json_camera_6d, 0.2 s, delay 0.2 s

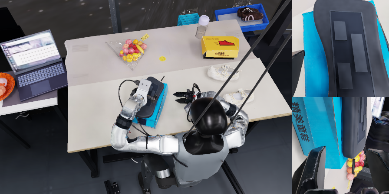R 151 2 1126, -84 -2 55, -41 -64 -65, 39. L 8 -22 1110, 32 -30 90, 90 40 -19, 83. Camera 1088, 0 -55 -84
{"right": {"position": [0.151, 0.002, 1.126], "rotation": [-0.359, 0.772, -0.525, -0.412, -0.636, -0.653], "gripper": 0.039}, "left": {"position": [0.008, -0.022, 1.110], "rotation": [0.299, -0.867, -0.400, 0.898, 0.397, -0.190], "gripper": 0.083}}

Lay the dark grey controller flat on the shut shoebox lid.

{"right": {"position": [0.151, 0.002, 1.126], "rotation": [-0.359, 0.772, -0.525, -0.412, -0.636, -0.652], "gripper": 0.038}, "left": {"position": [-0.005, -0.029, 1.099], "rotation": [0.316, -0.846, -0.429, 0.890, 0.421, -0.177], "gripper": 0.083}}
